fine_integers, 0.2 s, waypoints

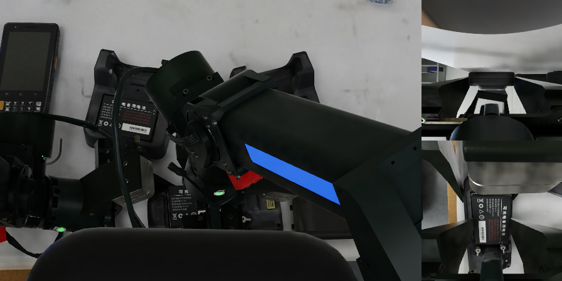R 378 26 44, 15 13 -98, 98 11 16, 46. L 375 62 15, 11 -89 -45, 99 12 1, 68. Camera -9 4 849, 50 1 -87, 2 -100 0
37834,2603,4398,20562,23274,3090,4562,37460,6182,1473,14311,16109,-8797,6764

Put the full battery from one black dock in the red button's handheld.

37246,1991,4198,20527,23285,2968,44,37546,6221,1488,14333,16277,-8818,2686
